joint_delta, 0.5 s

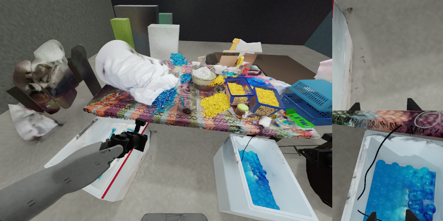R joints 44 -43 -46 117 -47 -50 15, 391 -597 194, 71 0 -71, 0 -100 0, 22. L joints 17 63 -39 -134 96 43 -52, 461 182 188, 58 -21 -79, -34 -94 0, 36. Torso joints -371. Base. Camera 161 59 715, 69 0 -72, 0 -100 0

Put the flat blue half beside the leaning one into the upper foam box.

R500500500500500500500499 L500500500500500500500499 B525497500
